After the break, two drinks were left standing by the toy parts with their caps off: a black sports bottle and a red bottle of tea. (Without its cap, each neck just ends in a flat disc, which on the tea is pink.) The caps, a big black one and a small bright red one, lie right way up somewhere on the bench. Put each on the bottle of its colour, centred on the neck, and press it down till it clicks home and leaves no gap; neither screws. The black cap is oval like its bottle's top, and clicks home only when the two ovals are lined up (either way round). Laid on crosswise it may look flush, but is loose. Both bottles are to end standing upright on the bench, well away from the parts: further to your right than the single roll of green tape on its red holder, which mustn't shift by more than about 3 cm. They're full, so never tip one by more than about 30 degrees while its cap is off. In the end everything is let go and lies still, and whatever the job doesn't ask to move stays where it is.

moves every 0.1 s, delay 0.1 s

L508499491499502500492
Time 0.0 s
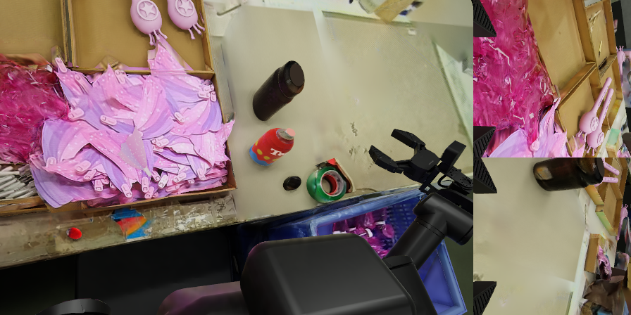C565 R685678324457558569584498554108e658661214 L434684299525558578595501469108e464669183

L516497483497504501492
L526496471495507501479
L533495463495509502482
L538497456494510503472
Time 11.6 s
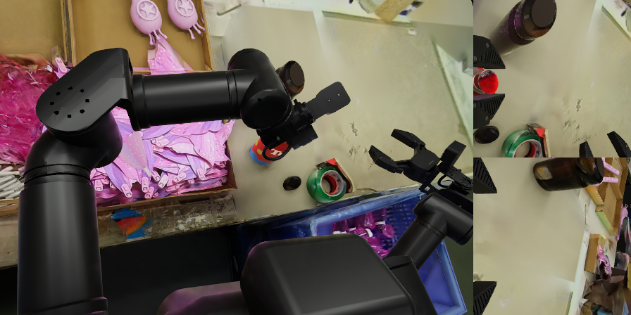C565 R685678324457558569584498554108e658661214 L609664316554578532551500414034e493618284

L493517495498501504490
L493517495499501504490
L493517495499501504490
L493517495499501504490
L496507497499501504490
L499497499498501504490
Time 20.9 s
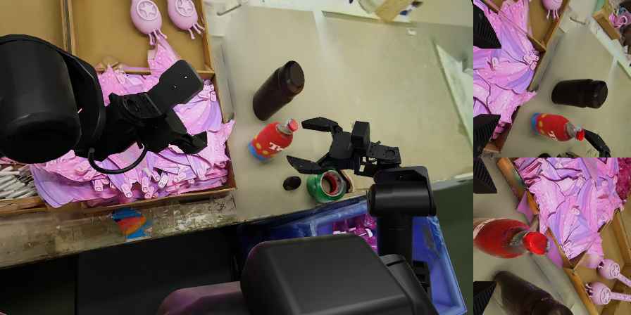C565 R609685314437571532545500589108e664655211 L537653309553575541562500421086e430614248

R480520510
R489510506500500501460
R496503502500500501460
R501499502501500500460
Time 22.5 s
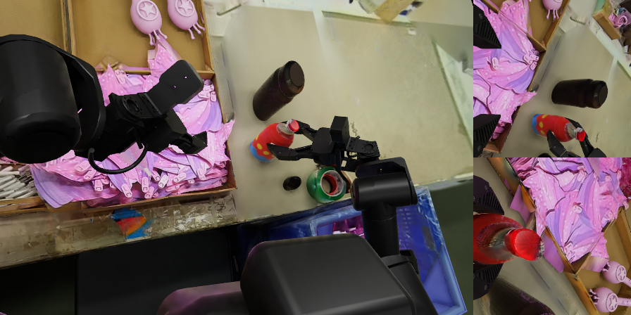C565 R603690317437571531546502589062e662657215 L537653309553575541562500421086e430614248

R528450503503503500490
R544450504503505499490
R552452503502506499490
R559458503502507499490
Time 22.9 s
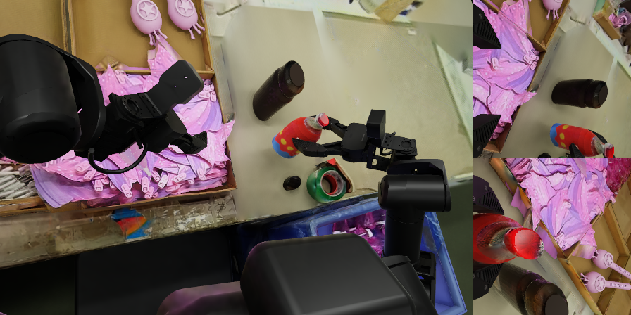C565 R616673317438571534550502586062e666653217 L537653309553575541562500421086e430614248

R563464503502507500490
R566473502501508500490
R568479501501508500490
R570490501501508499490
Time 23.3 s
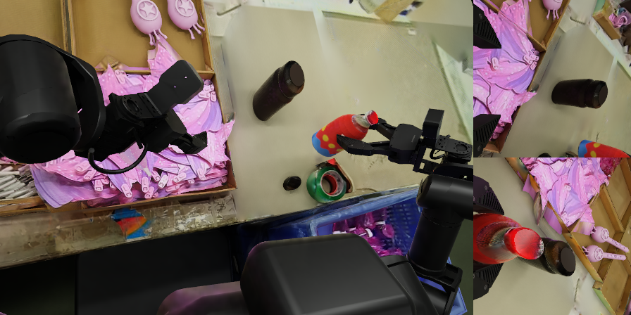C565 R642660318442570541559501581062e671647215 L537653309553575541562500421086e430614248

R571499501501509499490e510484488
R568510499500508500490e509485487
R568517498499508500490
R564526499499508500490
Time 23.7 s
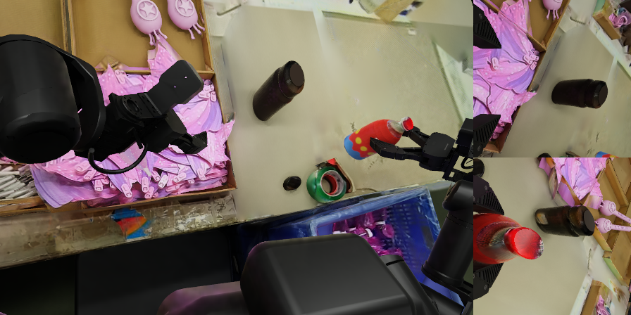C565 R670662318448571548568500574062e674643211 L537653309553575541562500421086e430614248

R560530500500507500490
R554537500500506501490
R551539501501506501490e505493507
R533539501501504500490e504495506
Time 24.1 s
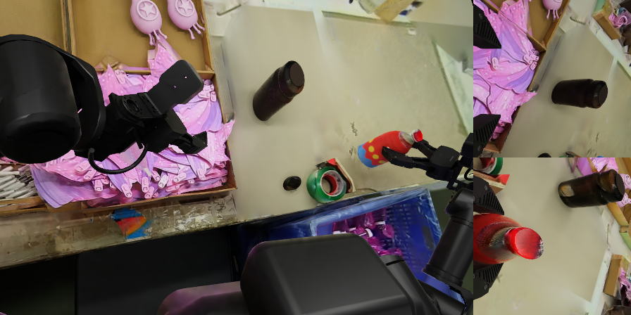C565 R695677318453571553575500566062e674642212 L537653309553575541562500421086e430614248

R518540499
R505530500
R501518502
R498504503501500500526
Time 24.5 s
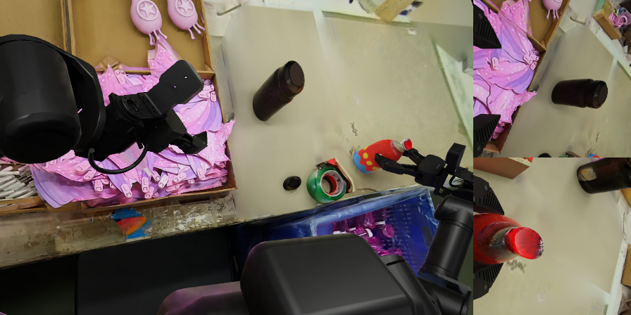C565 R702692317454571554576500565062e675642214 L537653309553575541562500421086e430614248

R499500501500501500526
R499500500500500500523
R500500499500500500511
hold
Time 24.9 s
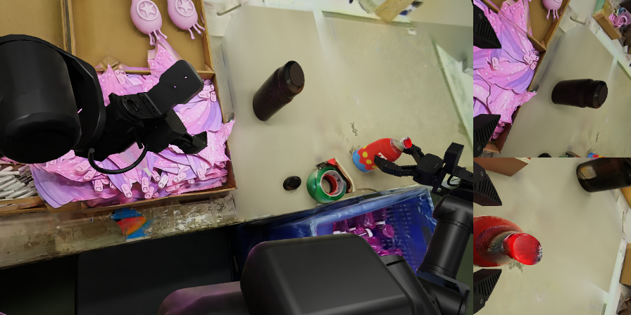C565 R702692318455571554577500564086e674643214 L537653309553575541562500421086e430614248

hold
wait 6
R505491494500500500505
R511483487500500500505
R519471479500500500514
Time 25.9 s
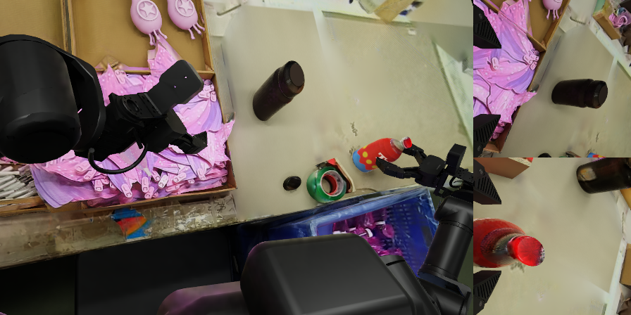C565 R703690316455571554577500564089e675642213 L537653309553575541562500421086e430614248

R524463473500500500512
R514464471501502499507
R500470469500504499500e497491463
R479481468499505499488e489496453
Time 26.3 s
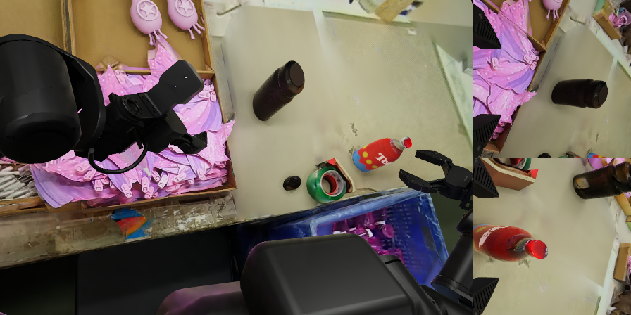C565 R709676305455570555578500563102e675639206 L537653309553575541562500421086e430614248

R467489469498505498488
R450497471497498497479
R440499475496493496485
R436506481495486496484
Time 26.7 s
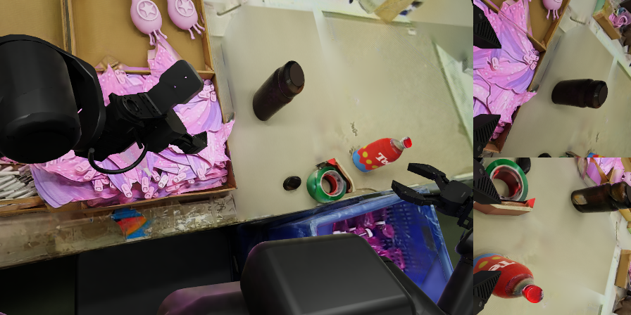C565 R693672293458573554579500561085e669639189 L537653309553575541562500421086e430614248

R435512486495480495490
R436518492495477494491e506483492
R439520495495475494495e512480500
R443521497495474494500
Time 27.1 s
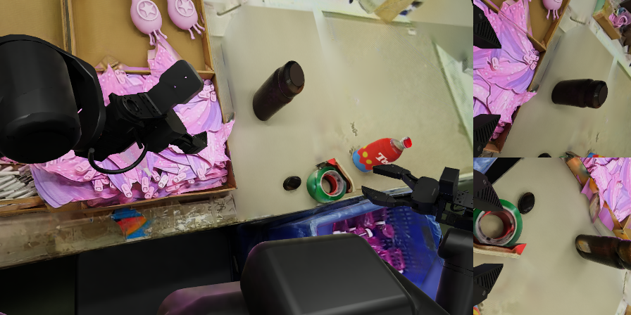C565 R667677289452580536559499581071e668636184 L537653309553575541562500421086e430614248

R447521500496474494500
R450520502497474494500
R452520503497474494500
R454521504498475494500
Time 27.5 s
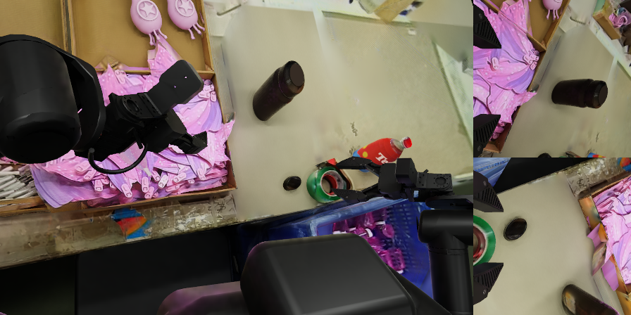C565 R646685289450586514526500597070e675630192 L537653309553575541562500421086e430614248

R455521505499474494500
R463520502500475494500
R471521501500476495500
R483522497500477497500
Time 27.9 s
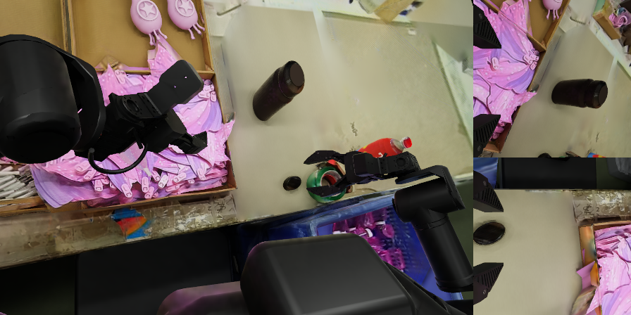C565 R629694291456590496490499599070e682625208 L537653309553575541562500421086e430614248

R493522495500478497500
R502523494500481498500
R506522493500482498500
R510518493500486498500
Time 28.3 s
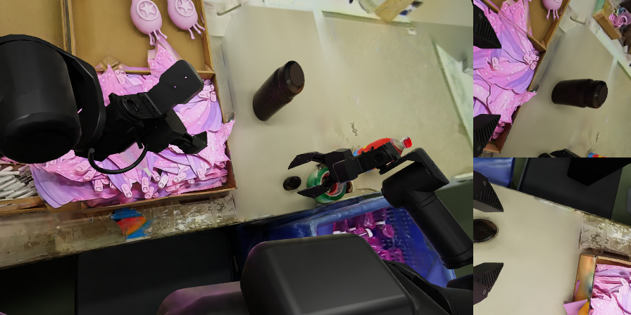C565 R626702288462591484459499591070e685619221 L537653309553575541562500421086e430614248

R509514495500488499500
R506508498500494500500e501491513
R504503500
hold
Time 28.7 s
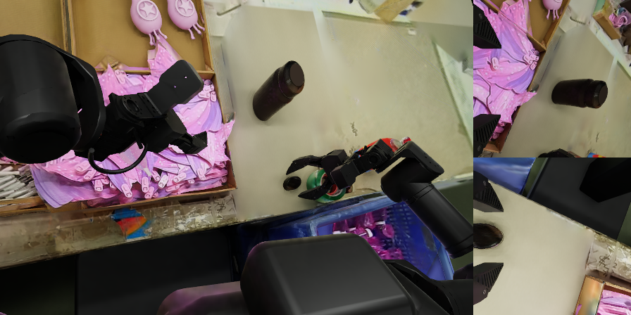C565 R629707286465591479448499585070e685615227 L537653309553575541562500421086e430614248

hold
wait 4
R500508500
R500516500
R501519497
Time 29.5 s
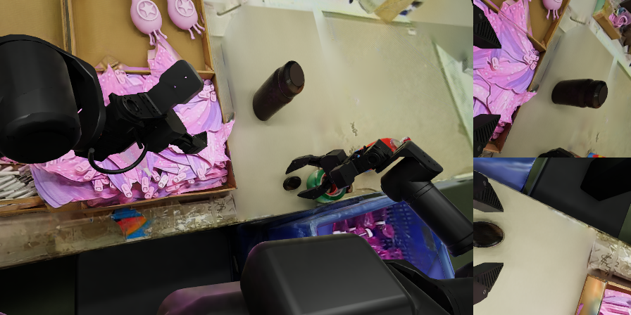C565 R629709287464591480448498585070e685614229 L537653309553575541562500421086e430614248

R501517497
R501510497498499499460
R502504497498499499460
R501501498500500499469
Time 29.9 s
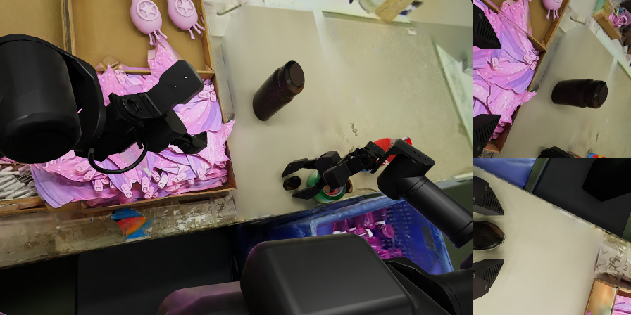C565 R629714287465591479447500585053e685611234 L537653309553575541562500421086e430614248

R500501498500500500486
R500501499500500500486
R501501499499500500486
hold
